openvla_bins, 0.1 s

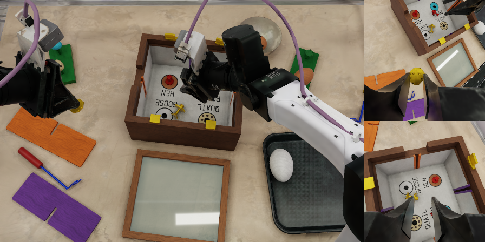R 11 -88 809, -77 -13 62, 38 -88 28, 30. L -214 -47 682, 60 -19 78, 76 45 -48, 22. Camera 855, 0 -40 -92

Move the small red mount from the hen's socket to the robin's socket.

126 124 136 123 133 126 86 121 126 133 131 121 129 31
